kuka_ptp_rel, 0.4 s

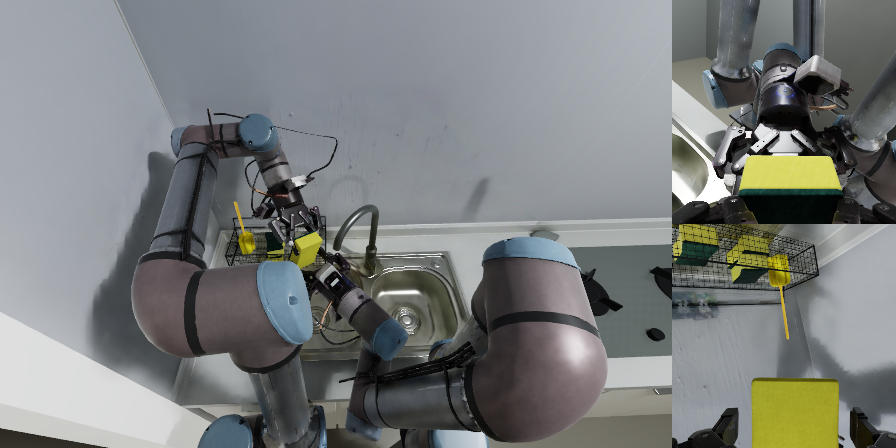R joints -17 -92 -151 58 57 17, 390 85 326, 77 63 -5, -61 76 24, 88. L joints -84 -106 -70 -145 74 -29, 392 76 359, -71 -35 -61, -59 77 24, 56. Camera -62 7 957, 67 -1 -75, -2 -100 -1

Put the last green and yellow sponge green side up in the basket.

R: PTP_REL {A1 3.28, A2 14.28, A3 -5.58, A4 -10.56, A5 -3.67, A6 1.54}
L: PTP_REL {A1 -2.25, A2 1.71, A3 -4.63, A4 21.18, A5 4.86, A6 2.67}
L: GRIP(16.0)
